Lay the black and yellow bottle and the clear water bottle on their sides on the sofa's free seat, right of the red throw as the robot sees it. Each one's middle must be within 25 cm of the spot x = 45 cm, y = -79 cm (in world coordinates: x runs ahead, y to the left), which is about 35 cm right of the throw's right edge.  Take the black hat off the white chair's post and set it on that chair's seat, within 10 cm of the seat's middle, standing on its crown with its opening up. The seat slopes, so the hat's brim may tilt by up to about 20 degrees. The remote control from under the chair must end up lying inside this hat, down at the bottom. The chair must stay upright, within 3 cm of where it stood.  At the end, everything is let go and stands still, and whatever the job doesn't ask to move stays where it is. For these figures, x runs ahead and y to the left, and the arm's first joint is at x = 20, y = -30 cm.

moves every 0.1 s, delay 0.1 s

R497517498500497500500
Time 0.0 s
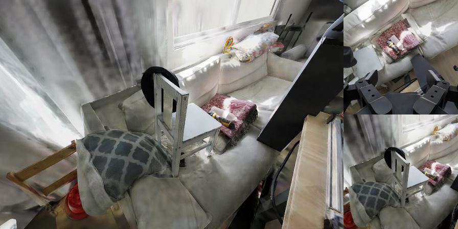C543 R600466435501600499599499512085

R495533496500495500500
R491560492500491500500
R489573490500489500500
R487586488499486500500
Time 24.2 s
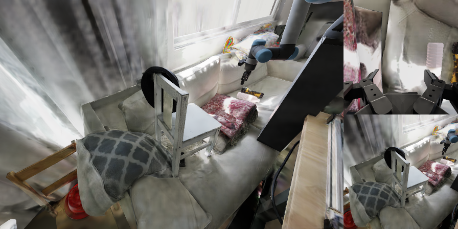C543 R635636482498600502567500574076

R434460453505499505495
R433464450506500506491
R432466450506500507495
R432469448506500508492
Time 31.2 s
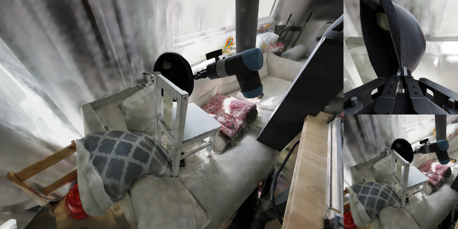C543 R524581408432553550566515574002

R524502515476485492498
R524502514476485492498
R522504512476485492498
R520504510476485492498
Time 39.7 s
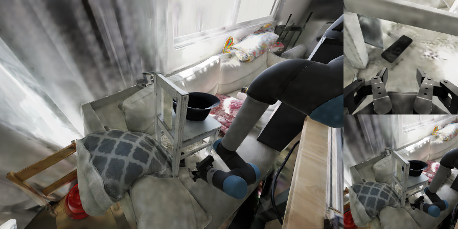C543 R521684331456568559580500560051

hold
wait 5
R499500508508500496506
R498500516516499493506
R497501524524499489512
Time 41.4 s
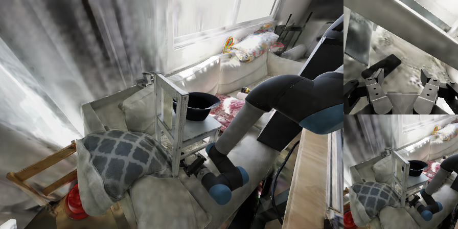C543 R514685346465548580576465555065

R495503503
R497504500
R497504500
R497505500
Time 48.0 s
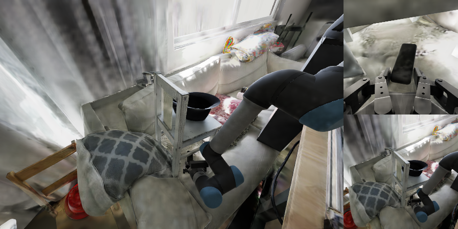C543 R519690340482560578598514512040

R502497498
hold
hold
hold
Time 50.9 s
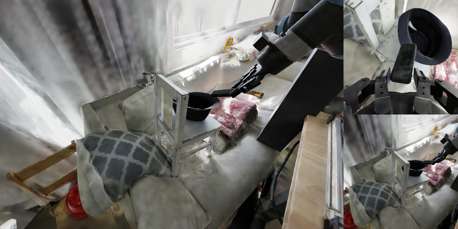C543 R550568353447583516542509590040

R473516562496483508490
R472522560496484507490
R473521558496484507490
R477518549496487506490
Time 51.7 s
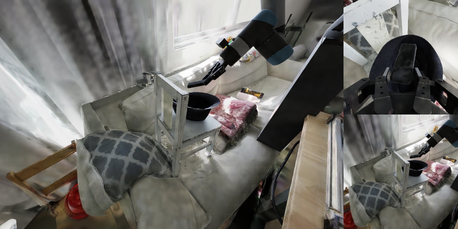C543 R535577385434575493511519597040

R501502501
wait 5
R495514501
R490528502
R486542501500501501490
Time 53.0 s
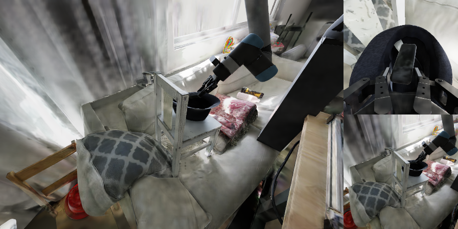C543 R530598384433574493512520597040

R499530491
R500522493
R500520493
R500511496
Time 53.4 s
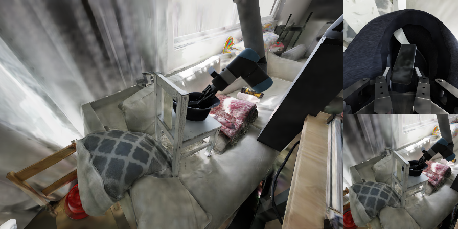C543 R530608382434574493512520597040

R499504498
R499499499500501501514
R499499499500501501513
R499500499500500501513
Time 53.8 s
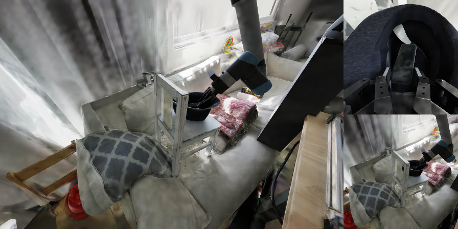C543 R530609381433574494513520597043

R500500500500500500510
hold
hold
hold
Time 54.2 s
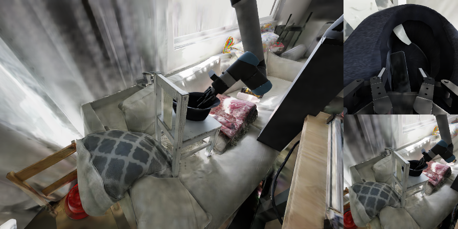C543 R530609381433574494513520597053

hold
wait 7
R503490501
R507481503
R511471505
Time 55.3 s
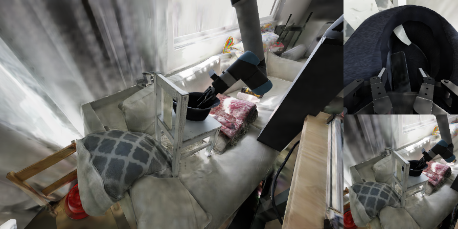C543 R531606381433574494513520597053

R511470507
R513464508500500500510
R514461509500500500510
R518454510500500500524
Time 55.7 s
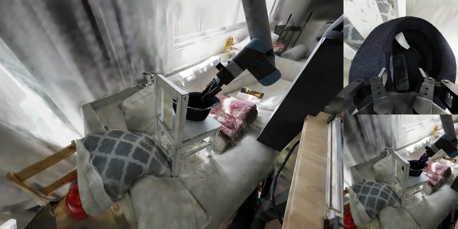C543 R536594384433574493513520597062

R519452511501500500515
R517457510501500500522
R513465508500500500511
R507481505500500500508
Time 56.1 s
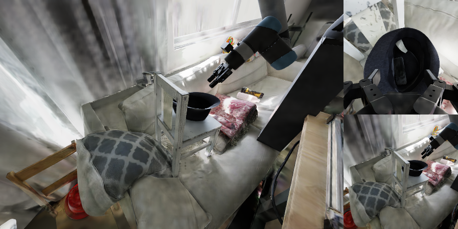C543 R542579387433574494512520597084

R503492503
hold
hold
hold
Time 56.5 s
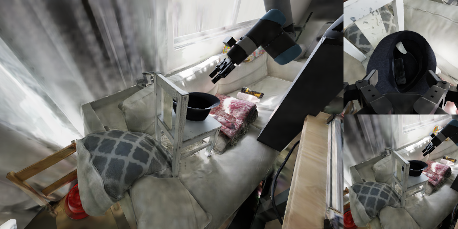C543 R542577387433574494512520597085

hold
hold
hold
hold
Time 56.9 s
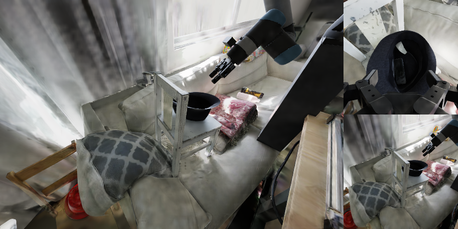C543 R542577387433574494512520597085

hold
hold
hold
hold
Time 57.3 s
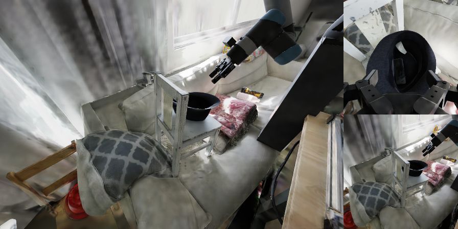C543 R542577387433574494512520597085

hold
hold
hold
hold
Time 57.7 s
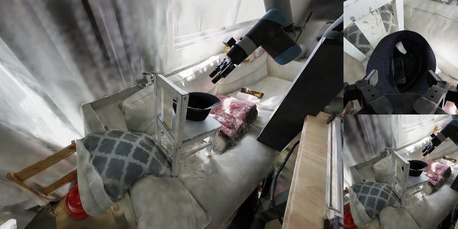C543 R542577387433574494512520597085

done
